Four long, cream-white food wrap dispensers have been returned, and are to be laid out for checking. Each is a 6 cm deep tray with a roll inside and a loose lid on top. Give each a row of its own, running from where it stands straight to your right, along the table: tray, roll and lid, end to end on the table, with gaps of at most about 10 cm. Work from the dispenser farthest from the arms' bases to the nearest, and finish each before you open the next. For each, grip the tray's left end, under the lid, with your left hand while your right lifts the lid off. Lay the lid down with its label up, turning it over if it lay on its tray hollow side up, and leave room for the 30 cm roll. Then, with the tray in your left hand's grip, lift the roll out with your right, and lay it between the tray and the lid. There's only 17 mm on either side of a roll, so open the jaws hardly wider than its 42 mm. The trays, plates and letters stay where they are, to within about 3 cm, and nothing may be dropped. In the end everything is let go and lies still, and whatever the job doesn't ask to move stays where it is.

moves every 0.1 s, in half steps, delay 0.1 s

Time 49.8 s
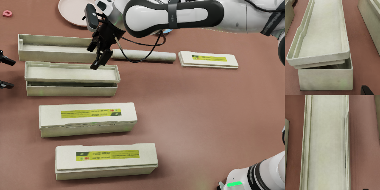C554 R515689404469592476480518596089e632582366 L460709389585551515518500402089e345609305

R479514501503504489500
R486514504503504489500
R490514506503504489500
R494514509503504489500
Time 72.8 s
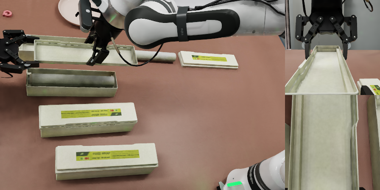C554 R513675399471596494480500598080e633571355 L481673392598498518518500402089e341627304

L506504506
L503504505
L500506504
L499506503
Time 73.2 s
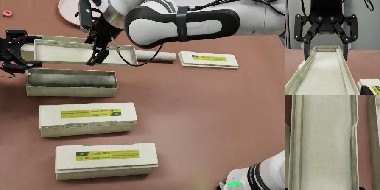C554 R513675399471596494480500598080e633571355 L482673393598499518518500402089e342626305

L499506503e502492503
L499506503e502492503
L499504503
L500504500
hold
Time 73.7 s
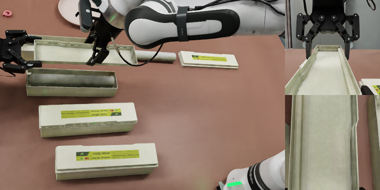C554 R513675399471596494480500598080e633571355 L482673393598499519519500402089e342626305

hold
hold
hold
hold
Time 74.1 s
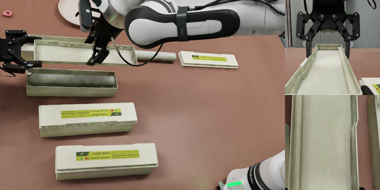C554 R513675399471596494480500598080e633571355 L482674393598500519519500402089e342625306

hold
L500500500499500498460
L500500500499500498460
L500500500500500500460
L500500500500500500460
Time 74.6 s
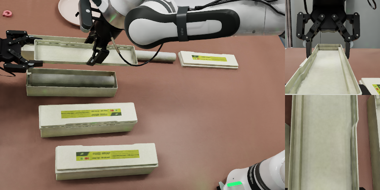C554 R513675399471596494480500598080e633571355 L482674393598500519519500402083e342625306

L500500500500500500460
L500500500500500500460
hold
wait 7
R500498500500500500514
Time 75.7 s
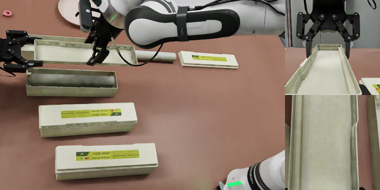C554 R513675399471596494480500598080e633571355 L482674393598500519519500402083e342625306

R500498500500500500509
R500498500500500500509
R500498500500500500508
R509476504
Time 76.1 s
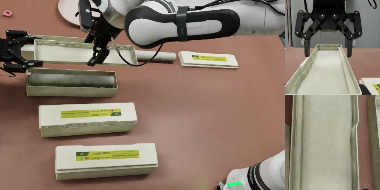C554 R513675399471596494480500598089e633571355 L482674393598500519519500402083e342625306

R518460506
R520456506
R523454507497502499500
R524458504
